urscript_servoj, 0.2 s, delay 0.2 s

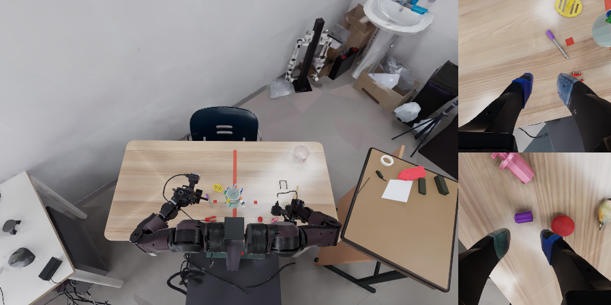R joints 29 63 -73 85 24 34 -26, 191 -272 32, 1 2 -100, 98 -21 0, 32. L joints -10 -60 21 120 -54 20 67, 261 192 186, 41 -11 -91, -27 -96 0, 26. Camera -195 22 1337, 51 1 -86, 2 -100 0
servoj([0.4977, 1.0942, -1.2776, 1.4798, 0.4157, 0.5900, -0.4541]) # right
rq_move(166) # right
servoj([-0.1830, -1.0395, 0.3690, 2.0939, -0.9483, 0.3445, 1.1662]) # left
rq_move(182) # left

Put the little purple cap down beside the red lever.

servoj([0.4888, 1.0439, -1.2879, 1.4230, 0.3998, 0.5778, -0.4412]) # right
rq_move(162) # right
rq_move(181) # left
